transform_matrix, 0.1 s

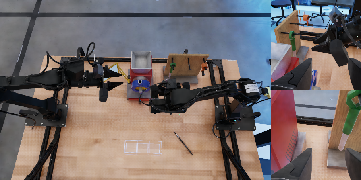R 129 -126 190, 88 7 -47, 10 -99 5, 29. L 67 92 325, 18 -95 -26, -98 -19 1, 33. Camera -308 19 1022, 43 1 -91, 2 -100 0
right matrix: 0.467 0.101 0.878 0.129 0.089 -0.994 0.067 -0.126 0.880 0.047 -0.473 0.190; gripper: 0.029
left matrix: 0.062 -0.982 0.179 0.067 -0.251 -0.189 -0.949 0.092 0.966 0.014 -0.258 0.325; gripper: 0.033

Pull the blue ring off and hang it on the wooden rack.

right matrix: 0.430 0.252 0.867 0.089 0.172 -0.965 0.196 -0.085 0.886 0.065 -0.459 0.208; gripper: 0.030
left matrix: 0.063 -0.982 0.179 0.067 -0.251 -0.189 -0.949 0.092 0.966 0.015 -0.258 0.324; gripper: 0.034
